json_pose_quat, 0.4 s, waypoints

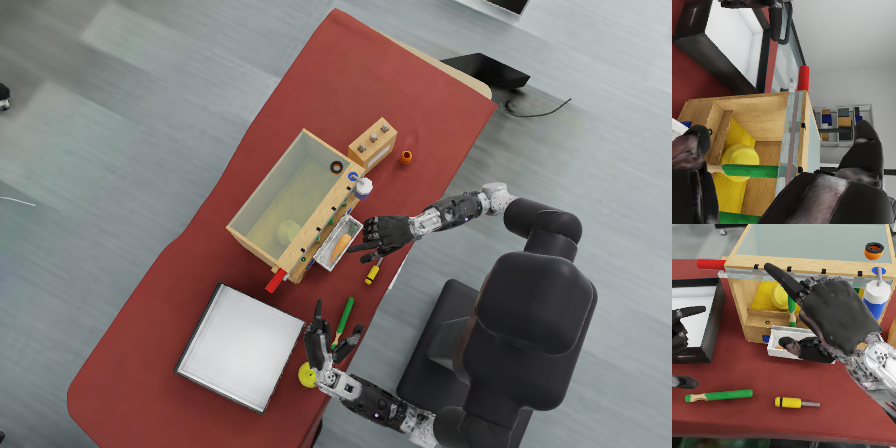R 372 -17 237, 71 66 -26, 29 7 96, 102, tips 20 -26 135, 27 102 140, 4 36 87, -12 31 84, -31 30 83. L 349 120 179, -10 -99 5, 88 -7 47, 103, tips 10 -22 135, 11 109 141, 15 37 84, 30 31 80, 47 27 75. Camera 324 192 1409, 10 -21 -97, -91 -42 0
{"right": {"position": [0.372, -0.017, 0.237], "rotation": [0.201, 0.370, 0.701, 0.575], "gripper": 0.102, "thumb": [0.020, -0.026, 0.135], "index": [0.027, 0.102, 0.140], "middle": [0.004, 0.036, 0.087], "ring": [-0.012, 0.031, 0.084], "little": [-0.031, 0.030, 0.083]}, "left": {"position": [0.349, 0.120, 0.179], "rotation": [0.601, 0.607, 0.325, -0.406], "gripper": 0.103, "thumb": [0.010, -0.022, 0.135], "index": [0.011, 0.109, 0.141], "middle": [0.015, 0.037, 0.084], "ring": [0.030, 0.031, 0.080], "little": [0.047, 0.027, 0.075]}}

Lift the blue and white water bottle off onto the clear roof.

{"right": {"position": [0.350, -0.056, 0.194], "rotation": [0.120, 0.411, 0.588, 0.687], "gripper": 0.047, "thumb": [0.020, -0.002, 0.141], "index": [0.022, 0.078, 0.147]}, "left": {"position": [0.379, 0.124, 0.197], "rotation": [0.583, 0.662, 0.406, -0.237], "gripper": 0.044, "thumb": [0.013, 0.004, 0.141], "index": [0.013, 0.081, 0.147]}}
